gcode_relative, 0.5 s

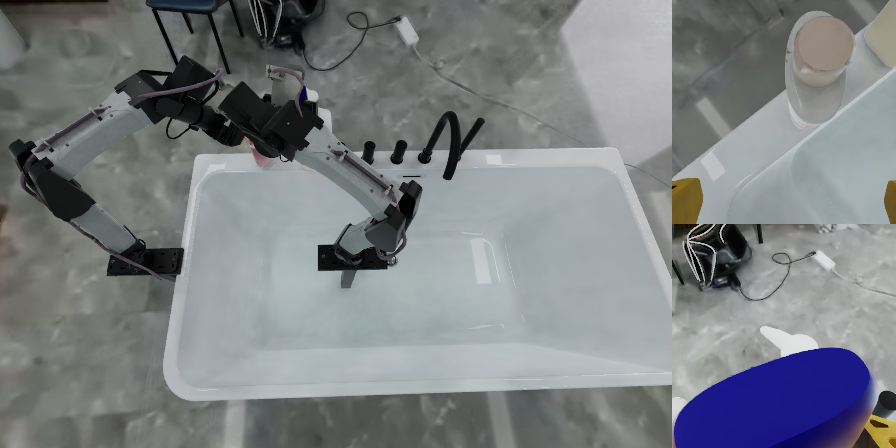R 259 -174 839, 88 -19 -44, -22 -98 0, 53. L 310 24 697, 38 -29 -88, -62 -79 -1, 80. Camera -235 -241 1383, 35 -2 -94, -3 -100 1

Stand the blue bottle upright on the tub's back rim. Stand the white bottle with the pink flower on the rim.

T1 G91 G1 X-5.8 Y47.4 Z-21.6 A-0.1 B0.0 C2.8 S12.5
T2 G91 G1 X-19.0 Y51.3 Z20.8 A-1.0 B-1.1 C3.5 S80.5
